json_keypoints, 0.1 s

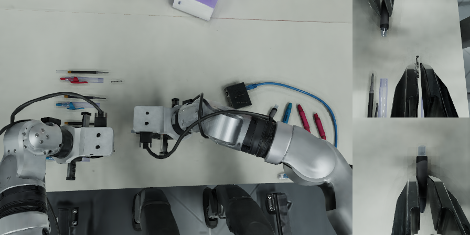R 247 178 20, -3 50 -87, 100 2 -2, 10. L 199 264 48, 0 -61 -79, -100 -3 2, 4. Camera 133 212 701, 21 -13 -97, 3 -99 14
{"right": {"points": [250.3, 117.7, 123.5, 231.8, 177.2, 19.9, 261.6, 177.9, 19.3]}, "left": {"points": [198.6, 337.3, 142.3, 187.2, 263.2, 47.9, 210.9, 263.9, 47.4]}}

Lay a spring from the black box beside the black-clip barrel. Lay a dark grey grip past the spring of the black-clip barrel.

{"right": {"points": [251.2, 117.9, 121.3, 237.7, 176.4, 17.0, 257.7, 177.0, 16.7]}, "left": {"points": [197.2, 336.4, 141.0, 188.7, 262.0, 46.6, 208.7, 262.8, 46.3]}}
